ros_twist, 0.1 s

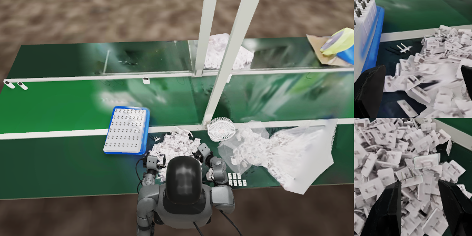R 260 -74 89, 59 56 -59, 68 -73 -2, 39. L 228 143 104, 93 -13 -34, -13 -99 3, 80. Camera -82 37 1132, 46 0 -89, 2 -100 1

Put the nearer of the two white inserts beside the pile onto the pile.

right_twist: {linear: {x: -0.030, y: -0.031, z: 0.092}, angular: {x: 0.19, y: -0.18, z: 0.07}}
right_gripper: {position: 0.039}
left_twist: {linear: {x: 0.000, y: 0.000, z: 0.000}, angular: {x: 0.00, y: 0.00, z: 0.00}}
left_gripper: {position: 0.080}
